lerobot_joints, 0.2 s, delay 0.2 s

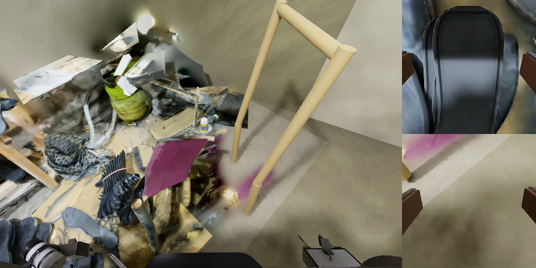R joints 53 -81 -86 -112 10 28 1, 319 -411 226, 73 -1 -68, -1 -100 0, 74. L joints -58 -71 109 -116 -1 75 -37, 290 522 94, 9 2 -100, 19 -98 -1, 74. Torso joints 188. Base. Camera 137 -1 1043, 66 0 -75, -1 -100 -1
{"right_j1.pos": 53.1, "right_j2.pos": -80.9, "right_j3.pos": -85.9, "right_j4.pos": -111.9, "right_j5.pos": 9.5, "right_j6.pos": 28.2, "right_j7.pos": 0.5, "right_grip.pos": 100, "left_j1.pos": -58.0, "left_j2.pos": -71.1, "left_j3.pos": 109.0, "left_j4.pos": -115.5, "left_j5.pos": -1.4, "left_j6.pos": 75.1, "left_j7.pos": -37.1, "left_grip.pos": 100, "t1.pos": 187.7, "forward.pos": 0.0, "left.pos": 0.0, "turn_left.pos": 0.0}

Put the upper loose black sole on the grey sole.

{"right_j1.pos": 53.1, "right_j2.pos": -80.9, "right_j3.pos": -85.9, "right_j4.pos": -111.9, "right_j5.pos": 9.5, "right_j6.pos": 28.2, "right_j7.pos": 0.5, "right_grip.pos": 100, "left_j1.pos": -58.8, "left_j2.pos": -72.0, "left_j3.pos": 109.4, "left_j4.pos": -110.4, "left_j5.pos": -1.1, "left_j6.pos": 71.2, "left_j7.pos": -36.8, "left_grip.pos": 100, "t1.pos": 187.7, "forward.pos": 0.0, "left.pos": 0.0, "turn_left.pos": 0.0}
